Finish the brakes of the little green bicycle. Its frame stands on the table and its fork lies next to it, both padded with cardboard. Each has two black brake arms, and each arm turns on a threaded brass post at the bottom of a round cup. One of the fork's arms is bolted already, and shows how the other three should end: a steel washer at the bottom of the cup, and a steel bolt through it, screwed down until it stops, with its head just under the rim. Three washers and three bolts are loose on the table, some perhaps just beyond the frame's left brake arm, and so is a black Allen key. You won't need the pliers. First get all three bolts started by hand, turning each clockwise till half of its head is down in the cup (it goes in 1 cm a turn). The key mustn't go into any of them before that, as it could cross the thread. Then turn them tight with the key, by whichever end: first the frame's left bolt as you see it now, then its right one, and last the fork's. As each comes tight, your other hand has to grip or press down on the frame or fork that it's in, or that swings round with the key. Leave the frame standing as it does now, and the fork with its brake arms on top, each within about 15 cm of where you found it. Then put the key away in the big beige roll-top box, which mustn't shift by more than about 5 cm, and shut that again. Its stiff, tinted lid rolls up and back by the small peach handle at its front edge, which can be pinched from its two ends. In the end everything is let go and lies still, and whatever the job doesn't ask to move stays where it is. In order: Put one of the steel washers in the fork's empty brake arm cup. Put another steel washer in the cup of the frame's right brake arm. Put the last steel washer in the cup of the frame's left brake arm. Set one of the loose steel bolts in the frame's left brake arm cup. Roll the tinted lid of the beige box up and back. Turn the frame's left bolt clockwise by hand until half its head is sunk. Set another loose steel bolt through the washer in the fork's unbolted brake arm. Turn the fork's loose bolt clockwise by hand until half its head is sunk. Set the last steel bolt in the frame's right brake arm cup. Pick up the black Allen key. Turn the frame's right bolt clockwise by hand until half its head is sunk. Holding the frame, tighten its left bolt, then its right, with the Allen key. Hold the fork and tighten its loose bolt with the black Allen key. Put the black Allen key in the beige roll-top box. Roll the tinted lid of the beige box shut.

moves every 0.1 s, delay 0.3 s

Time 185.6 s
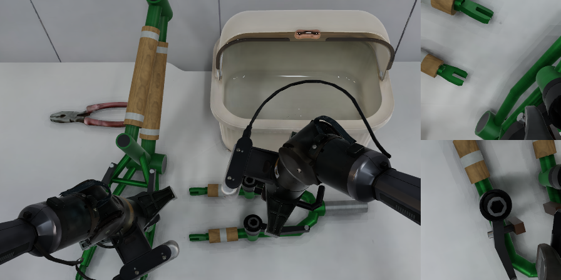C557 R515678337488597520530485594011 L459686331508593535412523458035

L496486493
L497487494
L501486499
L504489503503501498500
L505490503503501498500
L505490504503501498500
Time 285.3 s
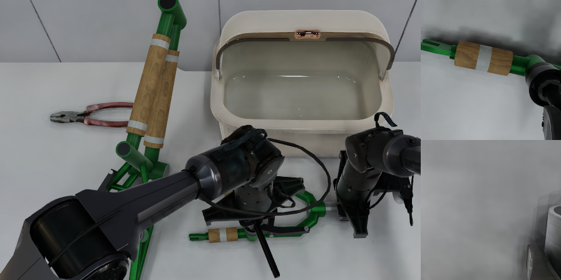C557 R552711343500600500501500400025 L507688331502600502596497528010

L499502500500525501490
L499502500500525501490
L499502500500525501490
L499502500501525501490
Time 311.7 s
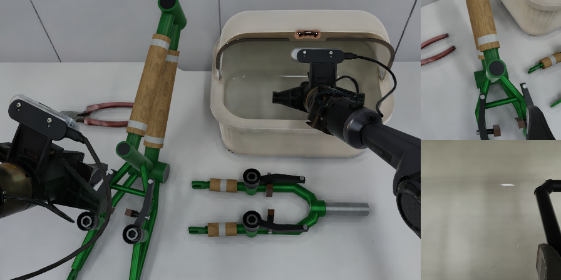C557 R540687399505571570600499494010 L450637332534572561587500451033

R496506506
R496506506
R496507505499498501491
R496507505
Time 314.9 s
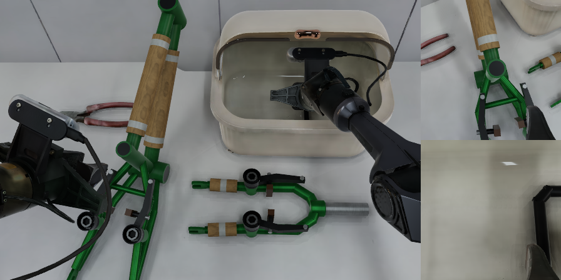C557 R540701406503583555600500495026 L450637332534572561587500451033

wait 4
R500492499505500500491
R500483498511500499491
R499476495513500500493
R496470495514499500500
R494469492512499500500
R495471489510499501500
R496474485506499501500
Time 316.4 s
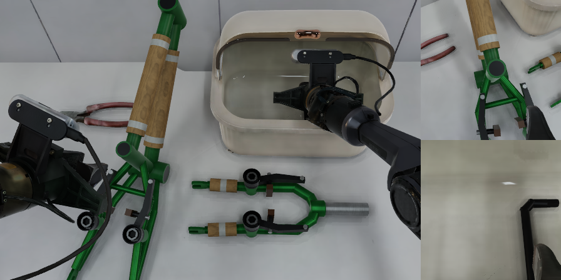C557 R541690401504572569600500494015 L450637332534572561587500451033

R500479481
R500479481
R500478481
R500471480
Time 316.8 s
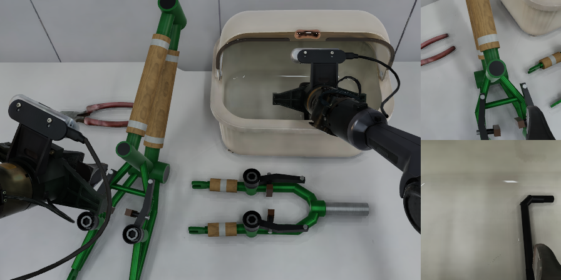C557 R539684396503571570600500496015 L450637332534572561587500451033

R501465479
R501458481
R501455484
R499453490
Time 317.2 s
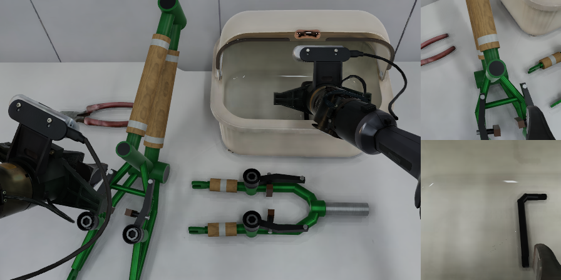C557 R539676390503571571600500496015 L450637332534572561587500451033

R496451495501501500500
R489452500503500500500
R484455503505500500500
R484462513505500499500
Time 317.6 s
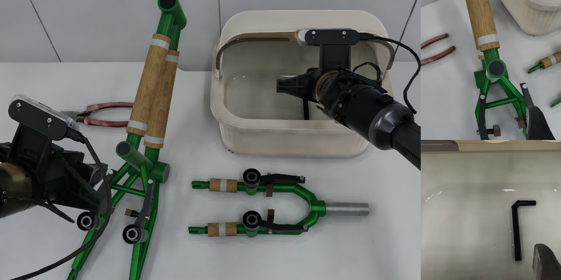C557 R539661387504571571600500495015 L450637332534572561587500451033

R487468521504500499500
R493481529
R498493529
R502500524
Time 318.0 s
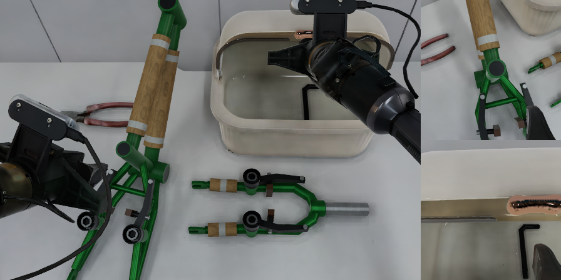C557 R534646391503566575600501495015 L450637332534572561587500451033

R505505521497501499500
R505506518
R503507515
R503506510
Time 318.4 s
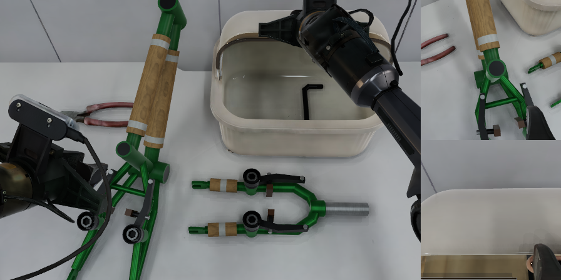C557 R532642400502565576600501496015 L450637332534572561587500451033

R503508505
R502510501
R502511500
R502512500
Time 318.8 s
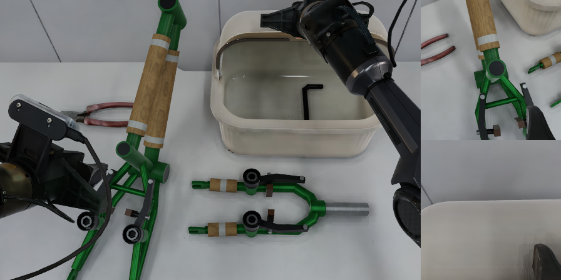C557 R533643406503566575600501496015 L450637332534572561587500451033

R502511501
R503509501
R504509500
R504509499
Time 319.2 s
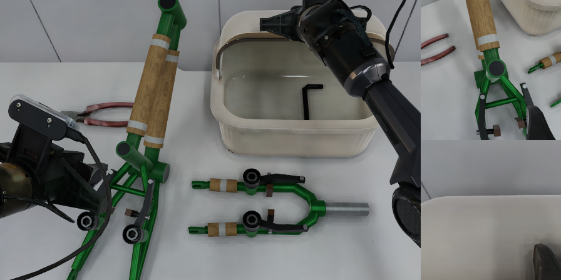C557 R532646406502566575600501496015 L450637332534572561587500451033

R504508498
R504508498
R504509498
R504508498
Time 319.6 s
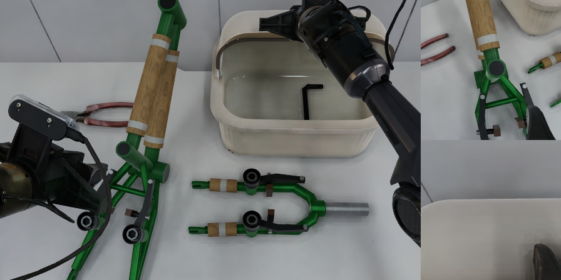C557 R532646406502565576600501497015 L450637332534572561587500451033

R503508498
R503508498
R502507498
R502507498
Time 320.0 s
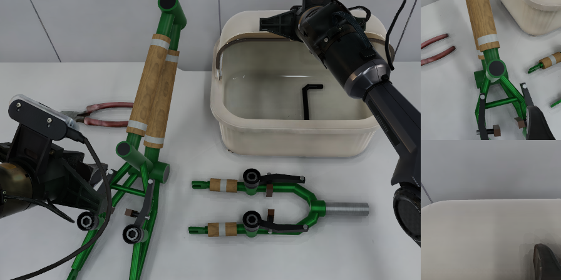C557 R532646406502565576600501496015 L450637332534572561587500451033

R501506498
R501505499
R500505499
R501505499
R500505499
R500505490493500499500
R500505480488500499500
R501506473486500499500
R498509469486500501500
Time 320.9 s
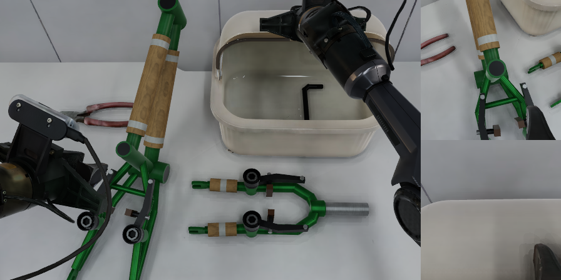C557 R532646406502565576600501496015 L450637332534572561587500451033

R496512468490500501500
R495513469493499501500
R495516472496500501500
R494514476
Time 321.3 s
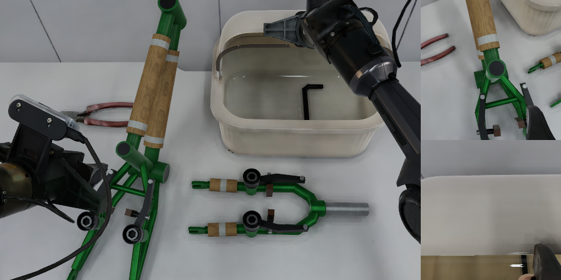C557 R534646399504573568600499495015 L450637332534572561587500451033

R494514480
R494516482
R494516482502498502500
R494514482502498502500
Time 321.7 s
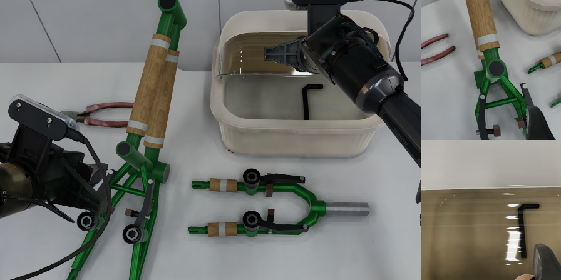C557 R534651389505578563600499494015 L450637332534572561587500451033

R493514484503498502500
R493513487504498502500
R493512491505498502500
R493509494506498503500
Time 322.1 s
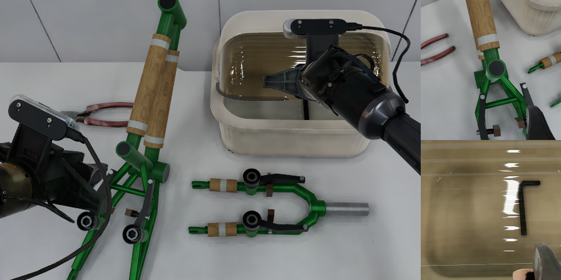C557 R533658380505579561600498494015 L450637332534572561587500451033

R492504499507497504500
R489501501508497505500
R486501503509496506500
R484502504509496506500
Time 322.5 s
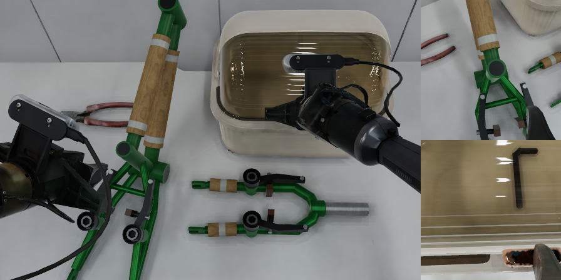C557 R535670372509581557600494492015 L450637332534572561587500451033

R484508505507496506500
R484517505505496505500
R484515504503495505500
R485514503501495504500
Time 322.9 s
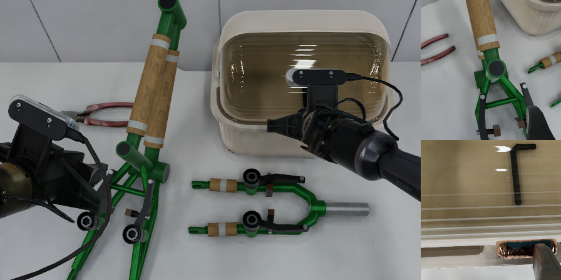C557 R536674371509578561600495491015 L450637332534572561587500451033

R486514501499495503500
R486514501498495503500
R486500491498495503500
R486485482498495503500
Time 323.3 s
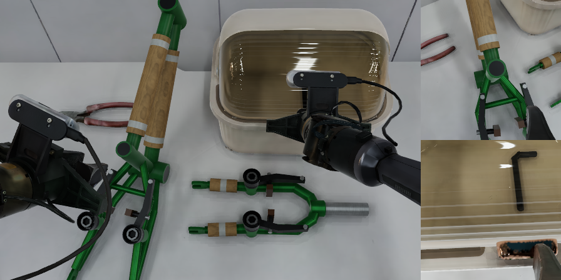C557 R535674372508575565600498490015 L450637332534572561587500451033

R486477469498495502519
R485463465501496503519
R485450466505496505526
R485448466506497506518
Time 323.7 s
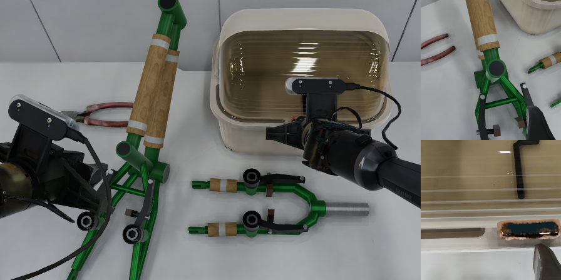C557 R535676367508579561600496492019 L450637332534572561587500451033

R486460479506497505509
R487471493505497505500
R488479502505497506500
R487480505505497506500
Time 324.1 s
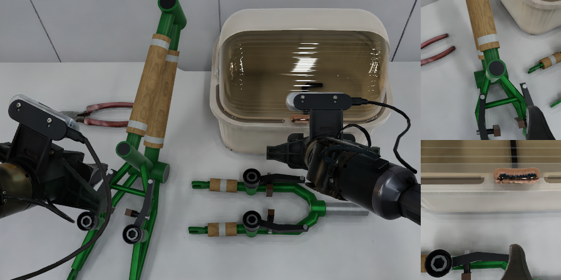C557 R534667354508579560600495493049 L450637332534572561587500451033

R487480506505497506500
R487479507505497506500
R488482506505497505500
R490487505504497504500
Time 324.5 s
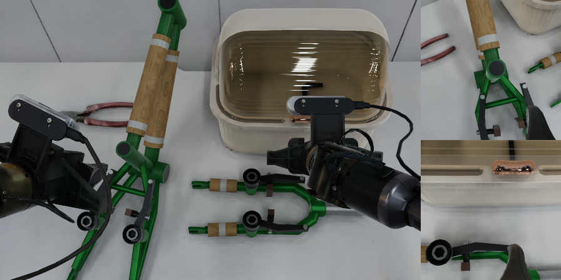C557 R534666352509579560600495493050 L450637332534572561587500451033

R493493503502498502500
R496496502
R498498501
hold
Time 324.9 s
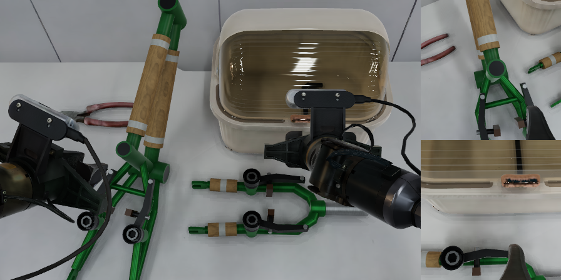C557 R532662353504577563600499494050 L450637332534572561587500451033

hold
hold
hold
hold
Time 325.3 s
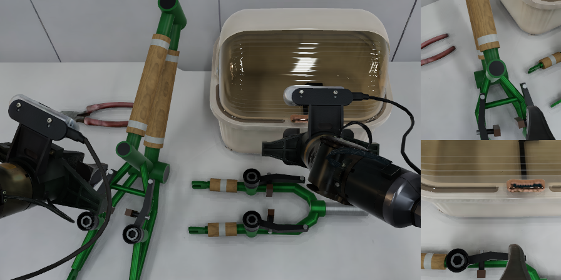C557 R531661353503577564600500495050 L450637332534572561587500451033

hold
hold
hold
hold
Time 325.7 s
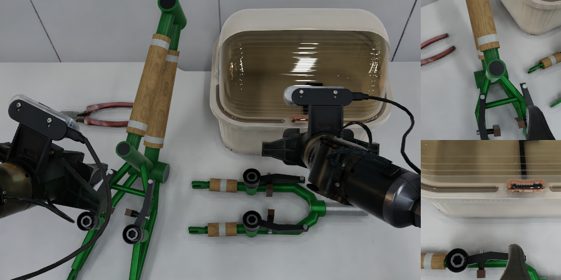C557 R531661353503577564600499495050 L450637332534572561587500451033

hold
hold
hold
hold
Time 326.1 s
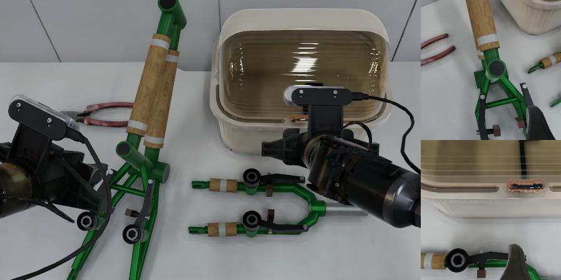C557 R531661353503577564600500495050 L450637332534572561587500451033

hold
hold
hold
hold
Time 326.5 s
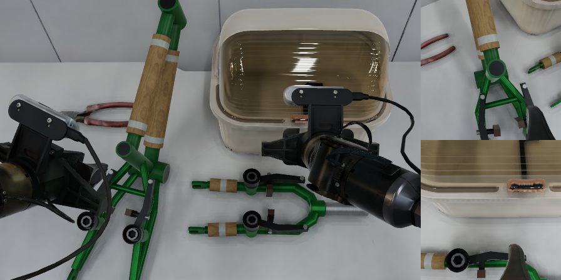C557 R531661353503577564600500495050 L450637332534572561587500451033

done
